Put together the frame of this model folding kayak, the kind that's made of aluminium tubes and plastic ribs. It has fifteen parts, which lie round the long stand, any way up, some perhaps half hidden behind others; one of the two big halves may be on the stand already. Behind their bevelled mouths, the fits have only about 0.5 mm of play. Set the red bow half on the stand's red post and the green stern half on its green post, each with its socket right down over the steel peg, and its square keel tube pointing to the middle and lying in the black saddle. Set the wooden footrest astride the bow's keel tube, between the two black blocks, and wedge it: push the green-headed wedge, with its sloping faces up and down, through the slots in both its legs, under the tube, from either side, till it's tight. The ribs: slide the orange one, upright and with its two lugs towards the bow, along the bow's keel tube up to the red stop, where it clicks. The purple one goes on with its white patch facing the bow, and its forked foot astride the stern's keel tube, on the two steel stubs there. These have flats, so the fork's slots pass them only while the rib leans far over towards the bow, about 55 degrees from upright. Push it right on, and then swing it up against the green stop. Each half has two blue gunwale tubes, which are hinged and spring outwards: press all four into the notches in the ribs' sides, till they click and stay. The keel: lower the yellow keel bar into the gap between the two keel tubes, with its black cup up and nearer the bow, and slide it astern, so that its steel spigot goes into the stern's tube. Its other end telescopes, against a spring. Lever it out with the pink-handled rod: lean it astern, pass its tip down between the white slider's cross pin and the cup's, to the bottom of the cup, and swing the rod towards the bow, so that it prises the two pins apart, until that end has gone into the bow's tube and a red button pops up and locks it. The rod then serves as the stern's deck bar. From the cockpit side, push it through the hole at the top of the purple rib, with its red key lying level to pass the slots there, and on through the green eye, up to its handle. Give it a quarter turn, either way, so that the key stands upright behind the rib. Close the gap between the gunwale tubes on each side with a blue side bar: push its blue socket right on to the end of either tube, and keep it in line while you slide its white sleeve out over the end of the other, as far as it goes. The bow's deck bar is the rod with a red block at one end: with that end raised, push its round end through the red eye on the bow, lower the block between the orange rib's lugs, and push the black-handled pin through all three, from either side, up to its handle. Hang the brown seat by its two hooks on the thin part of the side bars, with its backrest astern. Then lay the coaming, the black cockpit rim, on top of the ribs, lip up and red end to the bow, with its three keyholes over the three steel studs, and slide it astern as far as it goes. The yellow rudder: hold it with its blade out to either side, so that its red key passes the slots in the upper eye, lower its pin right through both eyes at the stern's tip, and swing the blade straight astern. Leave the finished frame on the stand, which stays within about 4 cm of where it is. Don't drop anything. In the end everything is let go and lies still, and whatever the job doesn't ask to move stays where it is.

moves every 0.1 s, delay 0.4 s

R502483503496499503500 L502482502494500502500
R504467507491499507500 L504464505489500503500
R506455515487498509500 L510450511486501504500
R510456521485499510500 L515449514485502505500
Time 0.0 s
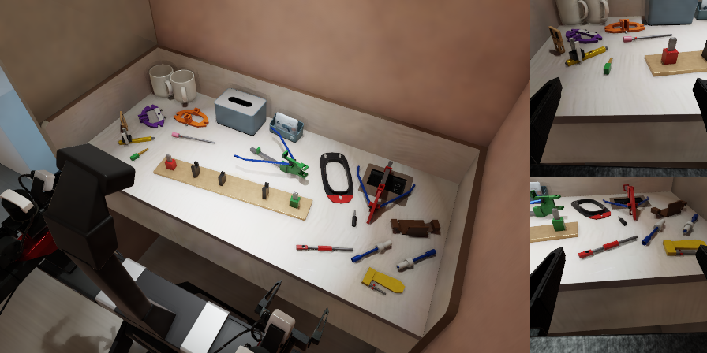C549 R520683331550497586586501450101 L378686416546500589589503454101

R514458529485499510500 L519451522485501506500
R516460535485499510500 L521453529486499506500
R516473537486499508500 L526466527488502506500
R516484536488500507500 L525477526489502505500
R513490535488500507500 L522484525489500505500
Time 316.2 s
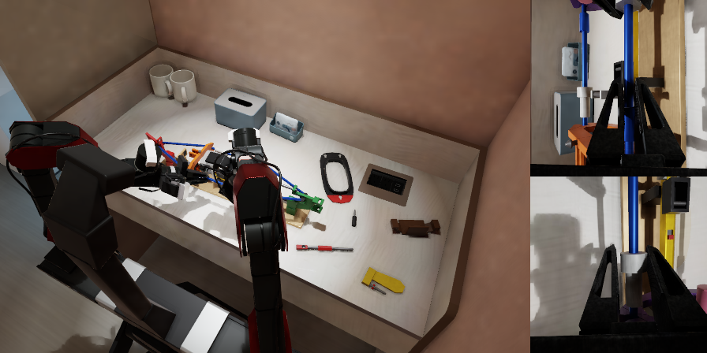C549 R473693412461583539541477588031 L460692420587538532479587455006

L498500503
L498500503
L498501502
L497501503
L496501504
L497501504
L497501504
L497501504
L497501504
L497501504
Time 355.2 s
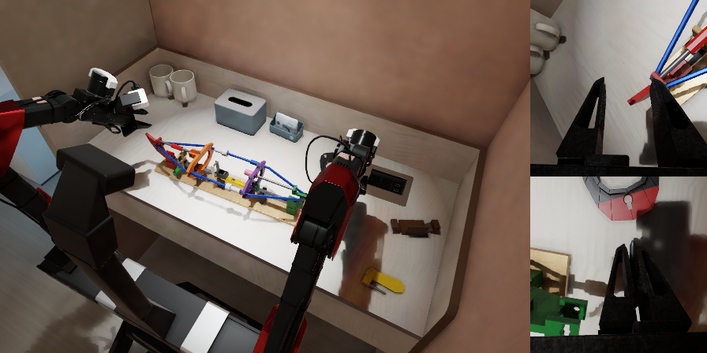C549 R549691411508589544598502478004 L417668452550562560539545420032

R473468497507500500497 L514503484496497489500
R472471496507500501497 L514503483496497489500
R472472496506499501497 L514503484496497490500
R470474498507499502496 L514502484496498490500
R468477501507500503497 L514502483496497489500
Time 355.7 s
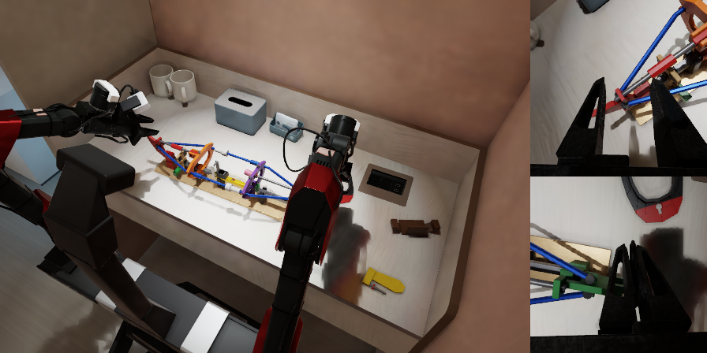C549 R538678412508585552597505477004 L423669445557556560552531421032

R468477502507499503496 L513502483496497489500
R467481502506499504497 L514504483496498490500
R465484503506499505497 L514504484496497490500
R464485503506498504497 L514504484496497490500
R464490504505499505497 L515504483495497489500
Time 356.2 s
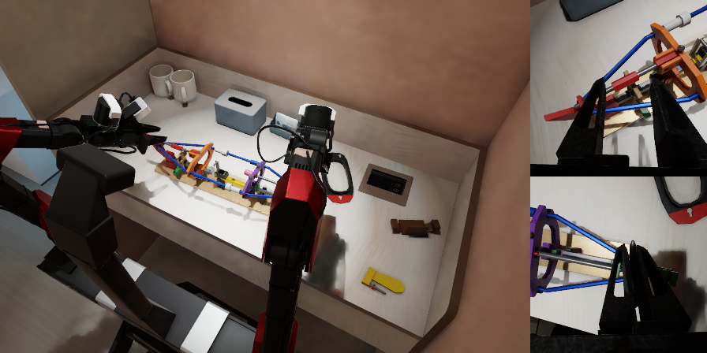C549 R522666411503579562597513478004 L430669438564547561564511424032

R463494506504499506497 L515504482495497489500
R466497507503498505497 L514505484496498491500
R468503509502498505497 L514505484496498491500
R468509512501499506496 L514504484496497490500
R467513512499499506496 L515505483496497490500
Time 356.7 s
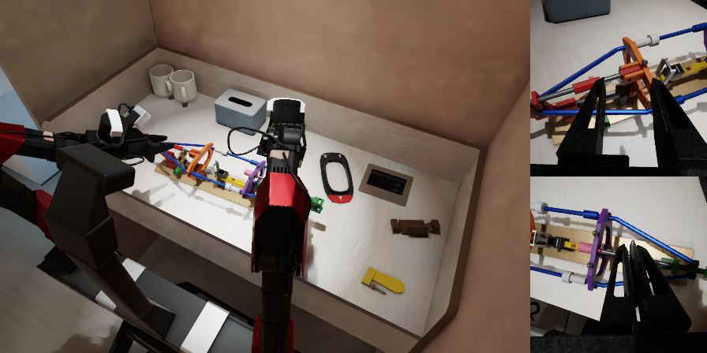C549 R506660413496573568595524480004 L436669432567539563571493429032

R467517512498498505497 L515505483496497490500
R467517512498498505497 L515505483496497490500
R467517512499499505496 L514505483496498490500
R466518511499499505497 L516505482495497489500
R465518509498499505496 L517505481494496488500
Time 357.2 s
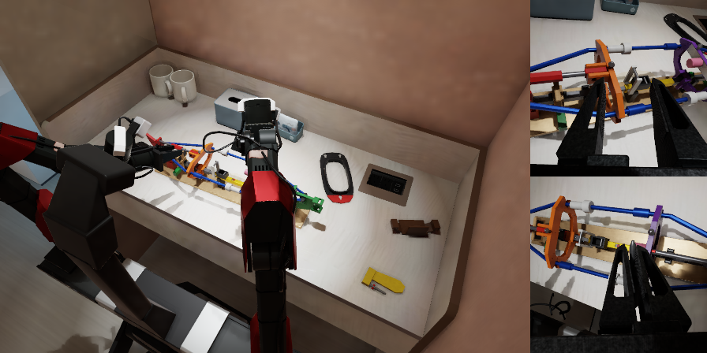C549 R488662418486570570592535483004 L443670424569529567572472437032

R474514506498499503497 L515505483496498491500
R481511504499499502496 L516504482496497490500
R486508503499500502496 L517503481495495487500
R491505502 L515504484497498492500
R497504501 L514503486497499492500
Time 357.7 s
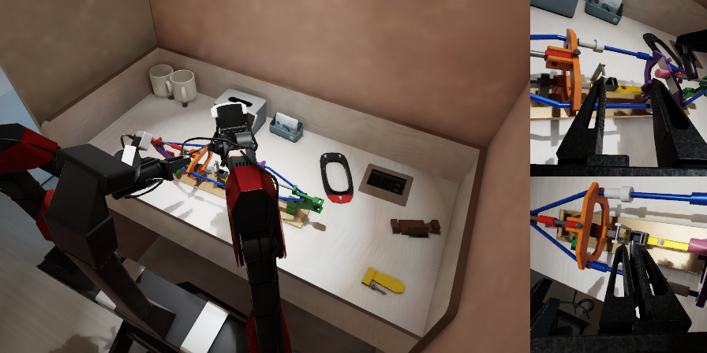C549 R472670422478570568589543484004 L450671417569520570569452445032

R500502501 L513501488496497490500
L514503487497498492500
L510503492498499496500
L509502497499499497500
L509501500499499497500
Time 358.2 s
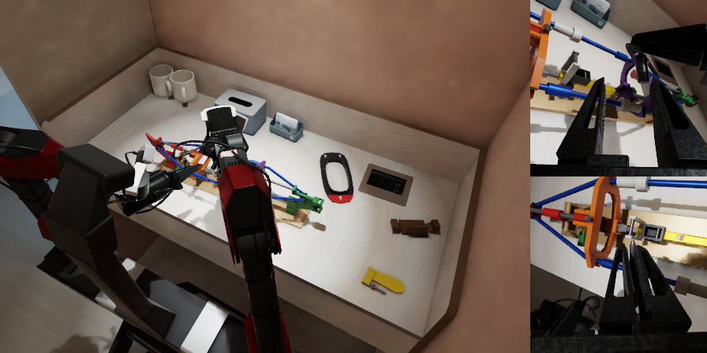C549 R468672423477571567588544484004 L456671411566511574562435455032

L509503500498499497500
L508502500499499497500
L508501502
L508502503
L506501504
